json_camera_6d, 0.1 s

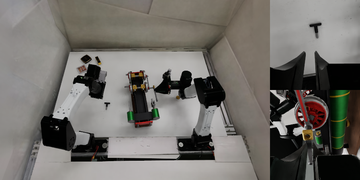R 133 -3 950, -100 1 3, 3 65 76, 11. L -209 41 921, 8 16 98, 98 17 -11, 19. Camera 953, 0 -51 -86
{"right": {"position": [0.133, -0.003, 0.950], "rotation": [0.015, -0.763, 0.646, 0.027, 0.646, 0.763], "gripper": 0.011}, "left": {"position": [-0.209, 0.041, 0.921], "rotation": [0.183, -0.973, 0.140, 0.979, 0.168, -0.112], "gripper": 0.019}}

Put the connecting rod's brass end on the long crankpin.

{"right": {"position": [0.131, -0.002, 0.949], "rotation": [0.014, -0.763, 0.646, 0.026, 0.646, 0.763], "gripper": 0.000}, "left": {"position": [-0.209, 0.041, 0.921], "rotation": [0.183, -0.973, 0.140, 0.979, 0.168, -0.112], "gripper": 0.019}}
